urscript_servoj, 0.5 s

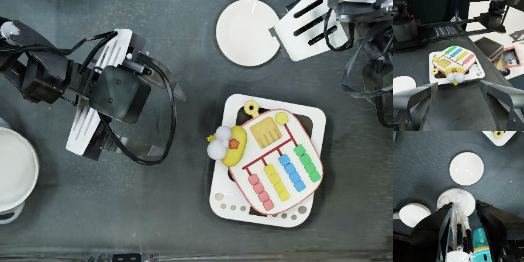R joints -3 -21 26 -1 82 -122, 19 -211 205, 2 3 -100, -51 86 1, 28. L joints -5 10 28 62 -18 -55, -105 -50 147, -35 -81 -47, -93 37 4, 62. Camera -114 -1 884, 0 -11 -99, 0 -99 11
servoj([-0.0507, -0.3586, 0.4538, -0.0169, 1.4290, -2.1323]) # right
rq_move(141) # right
servoj([-0.0808, 0.1738, 0.4888, 1.0734, -0.3211, -0.9536]) # left
rq_move(1) # left

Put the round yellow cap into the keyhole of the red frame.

rq_move(139) # right
servoj([-0.0703, 0.1624, 0.4968, 1.0895, -0.3149, -0.9669]) # left
rq_move(0) # left
